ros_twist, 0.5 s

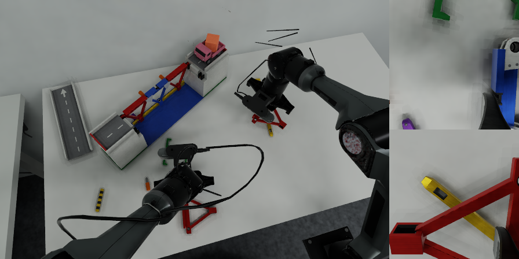R 425 -248 53, -1 0 -100, 84 54 -1, 18. L 273 34 38, 25 -5 -97, -18 -98 1, 37. Camera 98 54 740, 41 -11 -90, -26 -97 0

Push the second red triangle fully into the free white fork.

right_twist: {linear: {x: 0.000, y: 0.000, z: 0.000}, angular: {x: 0.00, y: 0.00, z: 0.00}}
right_gripper: {position: 0.004}
left_twist: {linear: {x: -0.001, y: 0.000, z: -0.024}, angular: {x: 0.00, y: 0.00, z: 0.00}}
left_gripper: {position: 0.037}
